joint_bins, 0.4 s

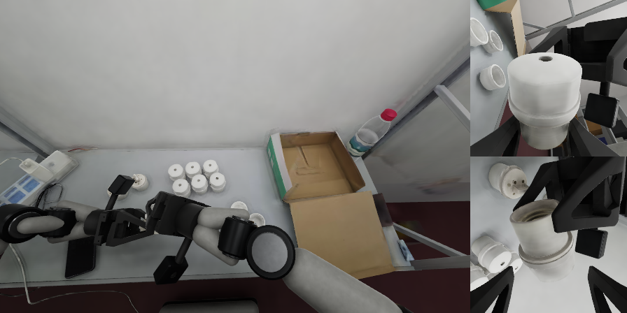R joints -29 50 -51 -122 -63 -16 -26, 427 40 169, 40 71 -57, -2 63 78, 66. L joints -26 47 -38 -86 67 47 -74, 393 69 136, -14 -99 0, -36 5 93, 39. Camera 299 -96 579, 53 -5 -84, -4 -100 3

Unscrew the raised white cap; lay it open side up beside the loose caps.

136 125 127 130 103 133 143 190 126 124 127 134 127 136 125 0
